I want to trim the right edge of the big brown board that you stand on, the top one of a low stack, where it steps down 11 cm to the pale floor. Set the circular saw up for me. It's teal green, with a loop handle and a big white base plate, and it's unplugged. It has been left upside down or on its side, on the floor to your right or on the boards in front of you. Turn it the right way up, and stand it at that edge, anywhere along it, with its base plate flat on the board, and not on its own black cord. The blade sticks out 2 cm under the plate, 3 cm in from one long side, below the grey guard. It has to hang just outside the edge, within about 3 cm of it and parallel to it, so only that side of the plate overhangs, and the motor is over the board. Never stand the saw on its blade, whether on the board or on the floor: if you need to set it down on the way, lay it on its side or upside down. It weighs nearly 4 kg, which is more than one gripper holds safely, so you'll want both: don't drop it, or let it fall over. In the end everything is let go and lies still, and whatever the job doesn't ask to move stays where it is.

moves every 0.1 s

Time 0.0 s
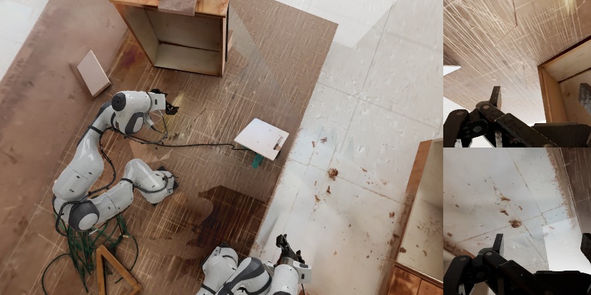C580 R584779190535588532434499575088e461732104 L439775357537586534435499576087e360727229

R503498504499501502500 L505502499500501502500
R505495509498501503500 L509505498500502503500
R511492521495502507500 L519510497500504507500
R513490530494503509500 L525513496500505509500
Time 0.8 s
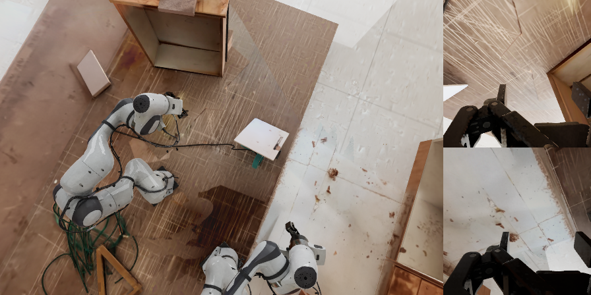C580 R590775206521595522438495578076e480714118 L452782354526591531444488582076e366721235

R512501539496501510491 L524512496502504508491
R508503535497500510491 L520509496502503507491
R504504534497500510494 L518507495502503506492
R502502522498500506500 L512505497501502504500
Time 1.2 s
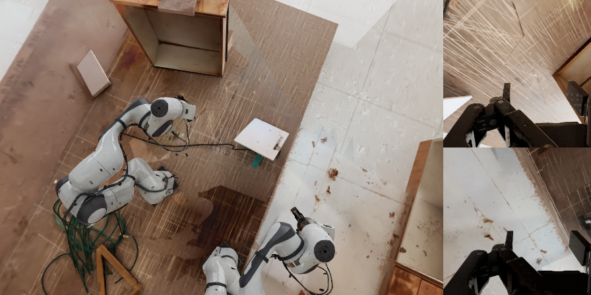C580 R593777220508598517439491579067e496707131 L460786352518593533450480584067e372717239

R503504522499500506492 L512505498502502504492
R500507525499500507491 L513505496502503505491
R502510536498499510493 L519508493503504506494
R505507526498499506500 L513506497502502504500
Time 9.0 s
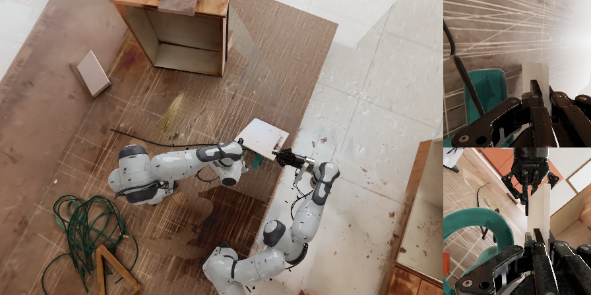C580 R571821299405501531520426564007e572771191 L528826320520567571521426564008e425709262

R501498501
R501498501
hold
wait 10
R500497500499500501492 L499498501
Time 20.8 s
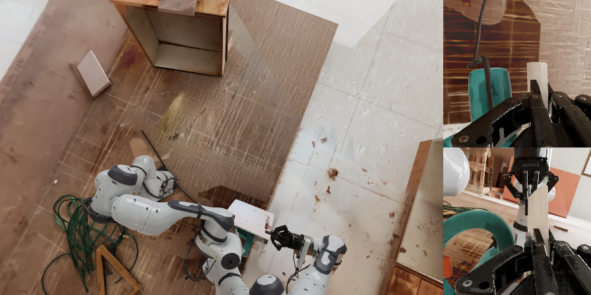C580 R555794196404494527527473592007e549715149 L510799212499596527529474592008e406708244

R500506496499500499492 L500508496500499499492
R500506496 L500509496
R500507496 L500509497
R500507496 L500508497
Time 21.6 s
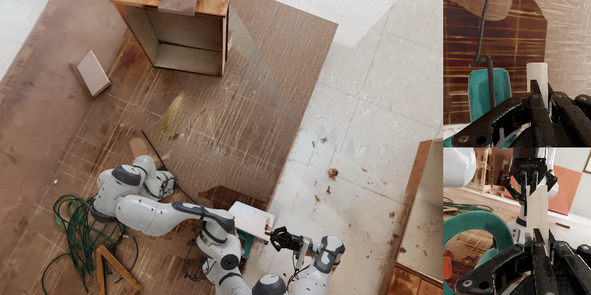C580 R556799194404496527527473592007e551717149 L510805209500596527527474593008e408708244

R502503504498500501492 L502502506498501501492
R503503507497500501492 L503501508497501502492
R505502511495501502492 L505499513496501503492
R507502512494502503492 L507499515495501503492
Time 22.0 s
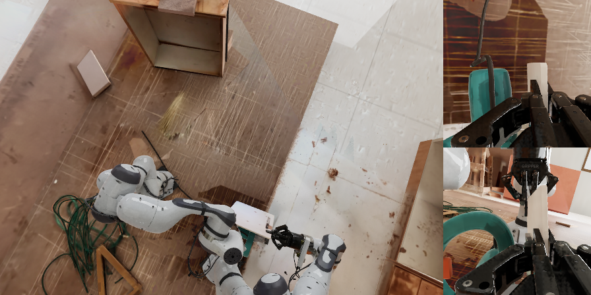C580 R557799197404494528528478593007e553718149 L512804212498597523529479593008e409708245

R509502515493503504492 L509498519494502504492
R510502517493502505492 L511497520493502505492
R511502518492502504492 L512498521493502506491
R512503518492502504492 L512498520493502506491
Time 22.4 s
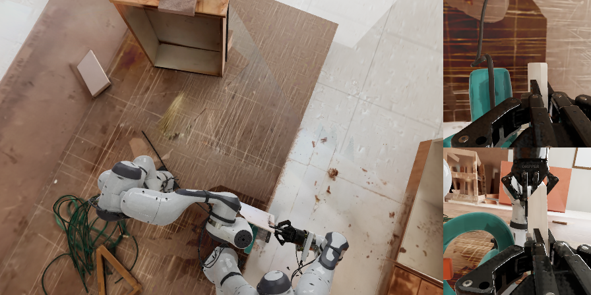C580 R562799203405491531532489594007e556720151 L517803220492599513533490594009e412708247

R512503518492503505492 L512499520493502505491
R511503518492503505492 L512499520493502505491
R512504518493503505492 L513500521493502506491
R513505518492502505492 L513501520493502506491
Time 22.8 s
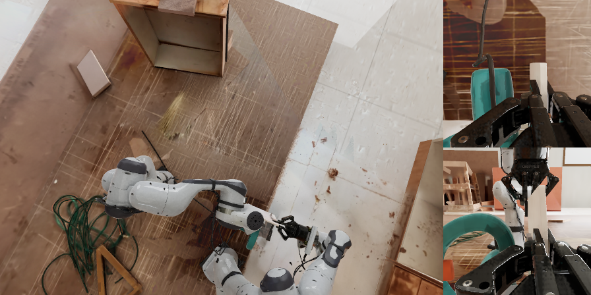C580 R567799210407488535536501593008e560723153 L522802227485599503537502593009e418708250

R513506518492502505492 L513501520493501506490
R512507518492502505492 L513502520493501506490
R512508517492502506492 L513504520493502506490
R513509517491502506492 L513505520493502506490
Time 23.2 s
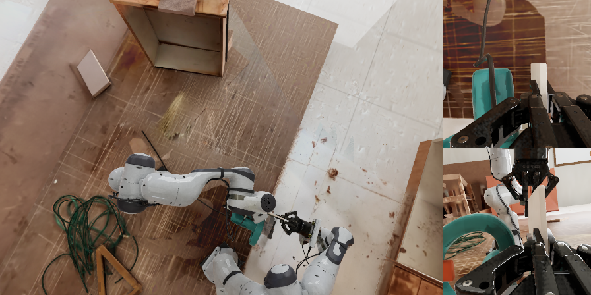C580 R572801216409484539537513592008e564728155 L527801235478597494538515591010e427709255

R512510518491502505492 L513506520493501506490
R512511518491502505492 L513507520493501506490
R513513518492502505492 L514509520493501506490
R513514518492502505492 L514510520493501506490
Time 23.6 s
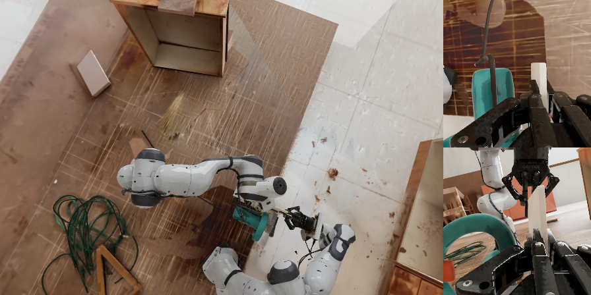C580 R577803223411482542537525590008e569732157 L533802242470594484539527588010e436713260

R513515518492502505492 L513511520494501505490
R512515518492502504492 L513512520494500505490
R512517519492501504492 L513514521494500506490
R512518520492501504492 L513515521494500506490
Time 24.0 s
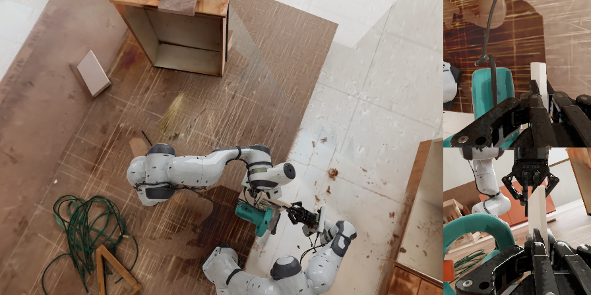C580 R582806230413479544535536586007e573738159 L539804249464590476537538585010e446718265

R512519519492501504492 L513516521494500506490
R510519518492502504492 L511517520495501505490
R509520519492502504492 L511518521494501505490
R509520520492501503492 L510520522494501505491
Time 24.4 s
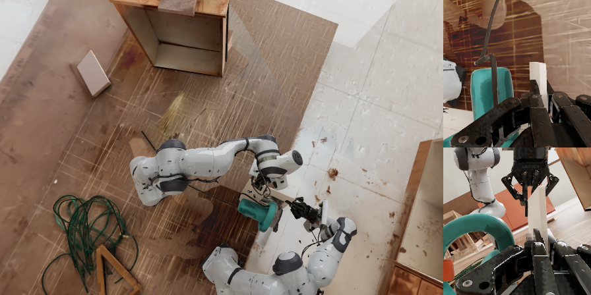C580 R587810235414478547533545583007e576744161 L543807255459586469535546581009e455724270

R508520520492501503492 L508521522494500505491
R506520520491501502492 L507521521494500505491
R505520519491502502492 L505522520493501505491
R505520518491501502492 L505522519493501505491
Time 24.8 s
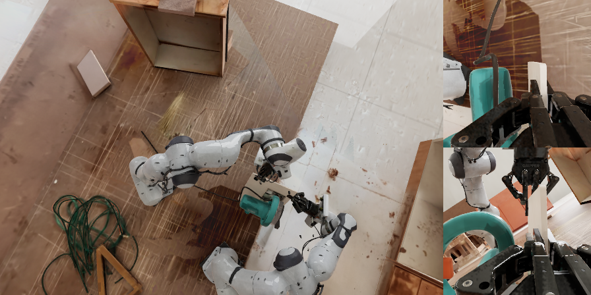C580 R591815243415479549531556577007e578749165 L547812264455579460533557575008e463733277

R502516513494501501492 L501518512496500503491
R501515510495501501492 L500517509497500503491
R500515509494501501492 L500517508497500503491
R502517511493501502492 L501518511496501504491
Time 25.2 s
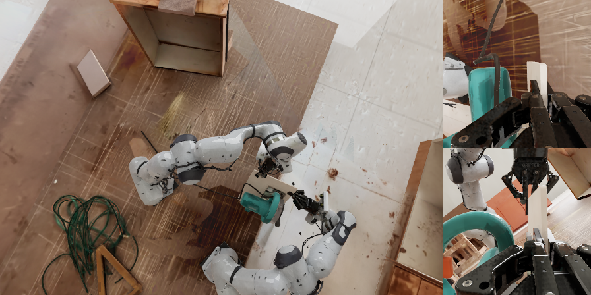C580 R592817246416480550530560574007e579751166 L549814267453577456532561573008e467738280

R501514510495501501492 L500516509497500503492
R500512507497501501492 L499514505498500502492
R500511506496501500492 L499513504498500502492
R501513507495501501492 L500515506497500503492
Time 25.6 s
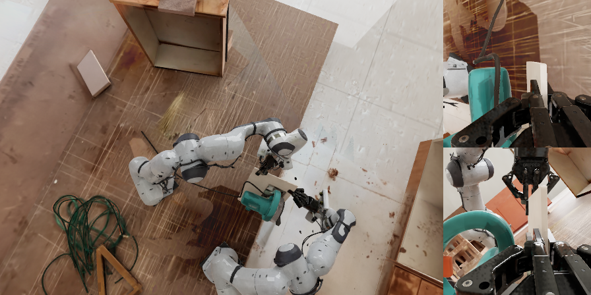C580 R593820249416481551528564571007e580754167 L550816270452573452530565570008e470743282

R501513507496501501492 L500515506497500503492
R500511506497501501492 L499514504
R499510505497501500492 L498513503499500502492
R499510504497501500492 L498512502
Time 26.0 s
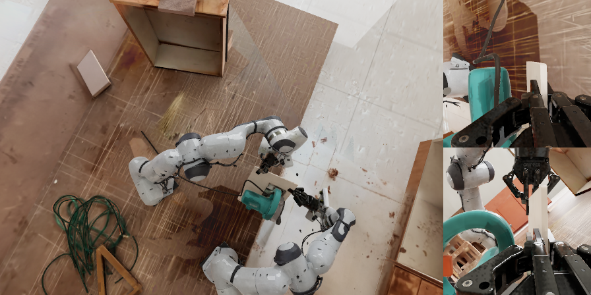C580 R593821250416481551528566570007e580755168 L550818272451572451530567568008e471747284

R499509504497501500492 L498511502
R499508503 L497510501
R498508502 L497510500
R498508502 L497510500
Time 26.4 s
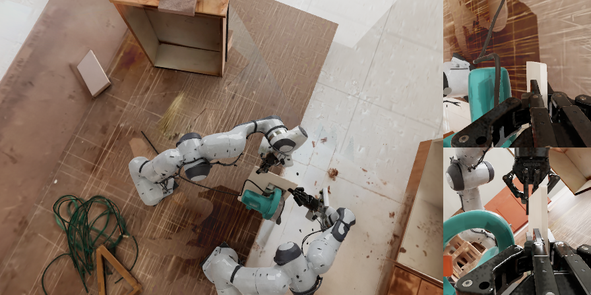C580 R593821250416481551527566570007e580755168 L550818272450571450529568568008e472748284

R498508502 L497510500
R499507502 L498509500
R500506501 L499507500
R500503501 L500505500
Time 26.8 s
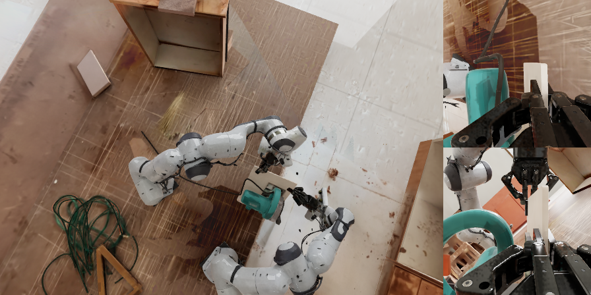C580 R593823251417482552528567568008e580755168 L550820272450571450529568567008e472748284

R500500500 L500500500
hold
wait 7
L500500500500500500532
L500500500500500500532
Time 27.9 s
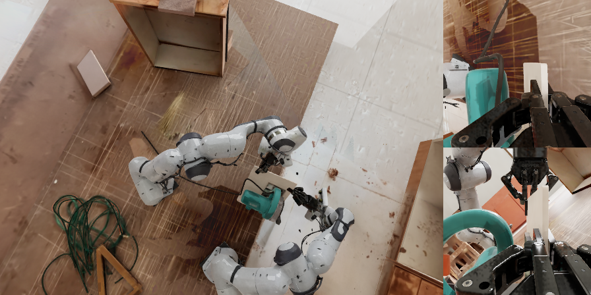C580 R593823251417482552528567568007e580755168 L550820272449571450529568567009e472748284

L500500500500500500532
L502500500500500499529
L503498501500499499520
L501498501500500500511
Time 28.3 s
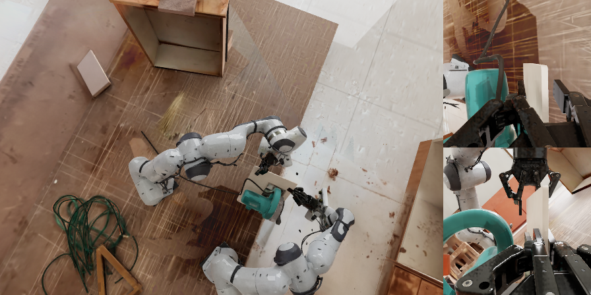C580 R593823251417482552528567568007e580755168 L550820272450571450529568567037e472748284

hold
hold
hold
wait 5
L502496502
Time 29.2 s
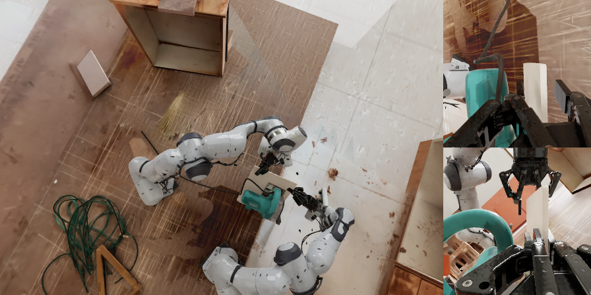C580 R593823251417482552528567568007e580755168 L550820272450571450529568567040e473749284

L505493504
L511485510
L514480514
L515473514501502497500
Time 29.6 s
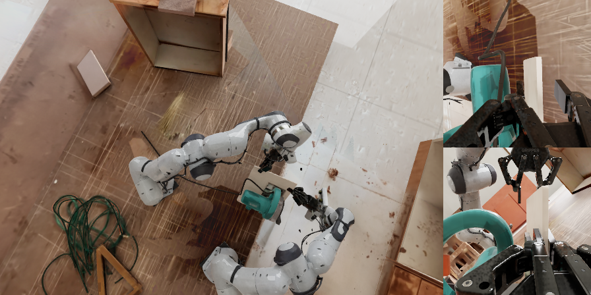C580 R593823251417482552528567568007e580755168 L554813277450571450530568567040e476756284

L513470511501505494500
L510464503503509489510
L507461499503512487510
L506460493504513486515e487460488
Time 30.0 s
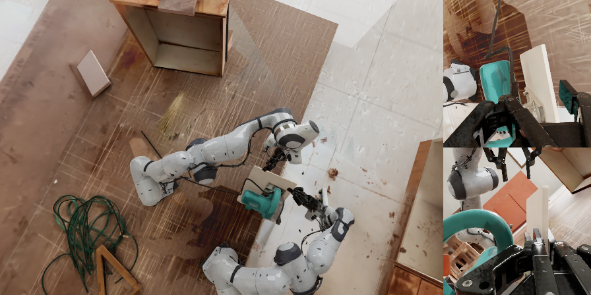C580 R593823251417482552528567568007e580755168 L558798277456580459549560563051e479759280

L503462490504513487507
L504468485505513488513
L503467482505514488506
L503467478505515489512
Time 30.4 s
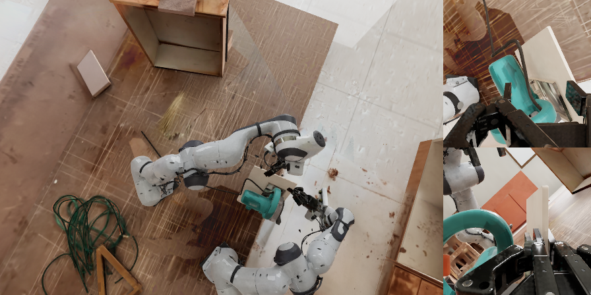C580 R593823251417482552528567568007e580755168 L560783270465589472571545554064e473744274

L502468476506515489506
L502471473506515489508e484474481
L502471471506515489500
L501474471507515491500
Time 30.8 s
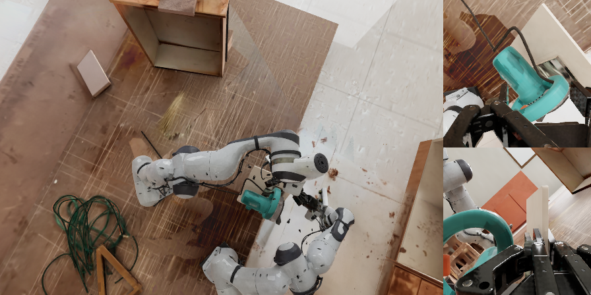C580 R593823251417482552528567568007e580755168 L561769258475596487587528540072e466734266

L502477471507515491500
L502482469507514492500
L500482471508514492500
L500490483505509495500
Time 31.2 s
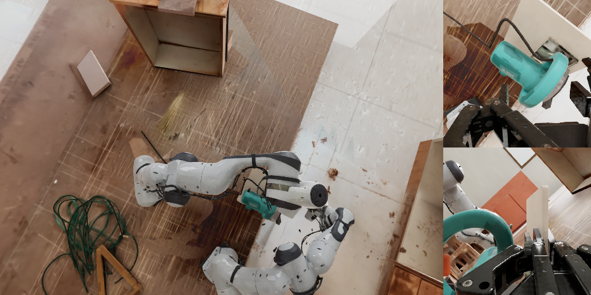C580 R593823251417482552528567568007e580755168 L562761246484599501596515523072e462729258

L502494482506510495500
L503494479506513495500
L502493470510516493500
L500495470510516493500
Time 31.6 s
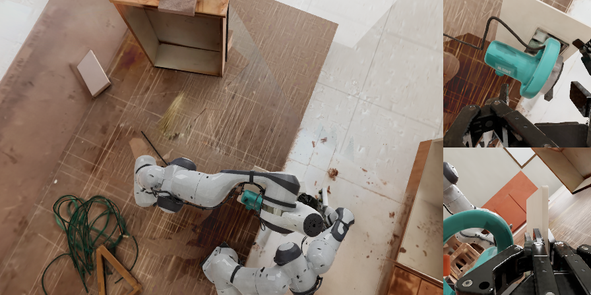C580 R593823251417482552528567568007e580755168 L563758235494599513600506504072e458726253

L502504479510515494500
L503509481510515495500
L503515482511516495500
L503518485511515495500
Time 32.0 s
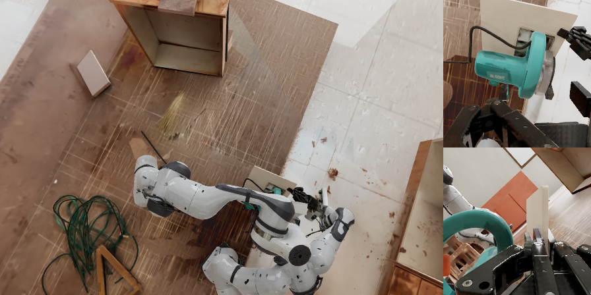C580 R593823251417482552528567568007e580755168 L564761227504597526599500484072e453722249

L503527492512515496500
L504531495512514497500
L502521498507508498500
L502516502503504498500
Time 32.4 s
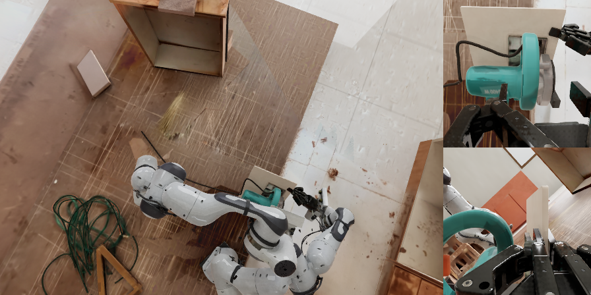C580 R593823251417482552528567568007e580755168 L566772224514591538594500467072e448719248

L502514505502503499500
L502521503503504499500
L502518501503503499500
L501511502502502499500
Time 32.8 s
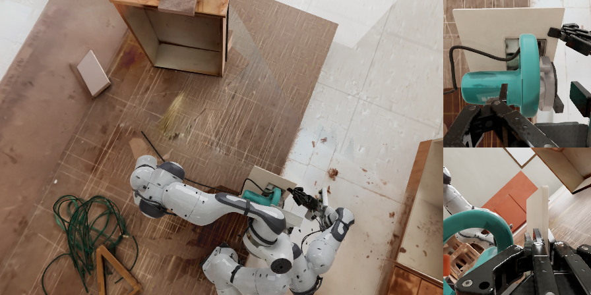C580 R593823251417482552528567568007e580755168 L567779225516590541593501463072e447718249

L500506502
L500506502
L501506503
L501508503
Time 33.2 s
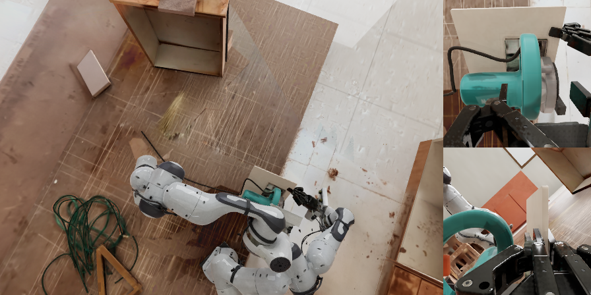C580 R593823251417482552528567568007e580755168 L567781225516590541593501462072e447718249

L501508502
L500508502
L500505501
L500503501
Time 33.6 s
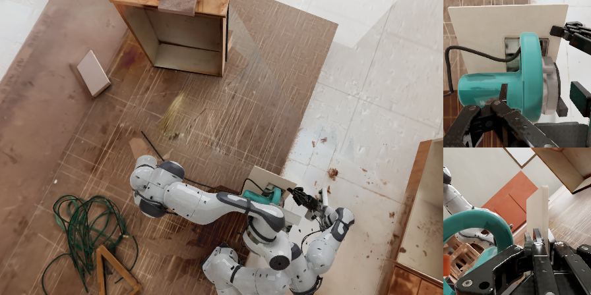C580 R593823251417482552528567568007e580755168 L567784226516590541592501462072e447718249

hold
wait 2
L501503502
L501507504501501500500
L503514508
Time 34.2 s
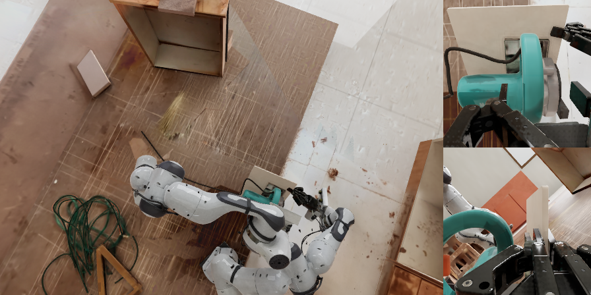C580 R593823251417482552528567568007e580755168 L567786227516589542592501462072e447718249

L504520510
L505522511
L505522510
L503512505
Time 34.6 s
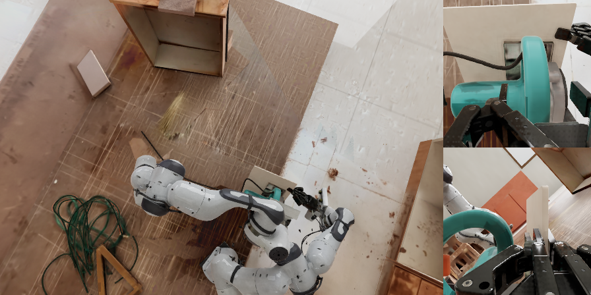C580 R593823251417482552528567568007e580755168 L569793230516589542592501461072e448719250

L503511504
L502510505
L503513506
L503511505
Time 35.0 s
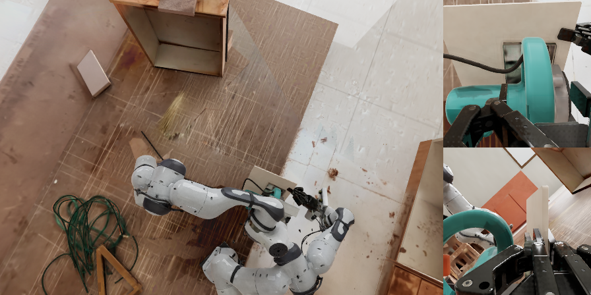C580 R593823251417482552528567568007e580755168 L570798233516589541592501461072e449719251

L502508503
L501507503
L502507504
L502505503
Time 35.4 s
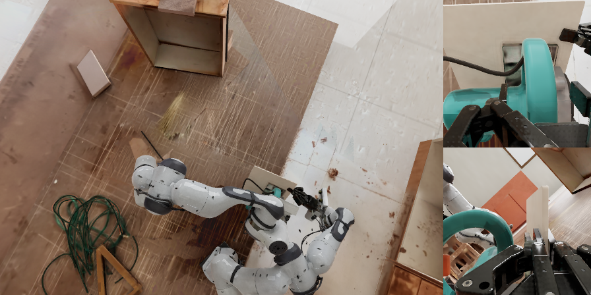C580 R593823251417482552528567568007e580755168 L570801234516589542592501461072e450720252

L502506502
L501506502
L501504502500501500460
L501501501500501500460
